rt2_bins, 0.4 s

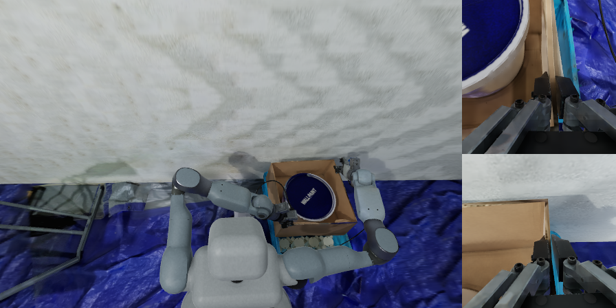R 591 -656 430, 68 -1 -74, -1 -100 0, 6. L 241 -319 459, -6 -64 -77, -100 5 4, 6. Camera -111 18 1650, 56 -2 -83, -5 -100 -1

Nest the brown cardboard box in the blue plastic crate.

0 128 121 128 128 128 128 255 128 121 128 128 128 128 255
